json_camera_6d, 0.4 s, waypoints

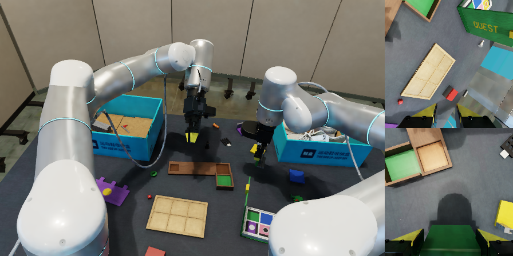R 275 104 1089, -6 73 68, 33 -63 70, 60. L -8 45 978, -8 99 -12, 47 -6 -88, 22. Camera 911, 4 -75 -66
{"right": {"position": [0.275, 0.104, 1.089], "rotation": [-0.944, -0.265, 0.198, 0.325, -0.633, 0.702], "gripper": 0.060}, "left": {"position": [-0.008, 0.045, 0.978], "rotation": [0.879, 0.126, 0.460, 0.470, -0.064, -0.881], "gripper": 0.022}}

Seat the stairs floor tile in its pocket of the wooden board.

{"right": {"position": [0.240, 0.076, 1.037], "rotation": [-0.989, -0.141, -0.041, 0.078, -0.740, 0.668], "gripper": 0.049}, "left": {"position": [-0.008, 0.045, 0.978], "rotation": [0.879, 0.126, 0.461, 0.470, -0.064, -0.880], "gripper": 0.022}}
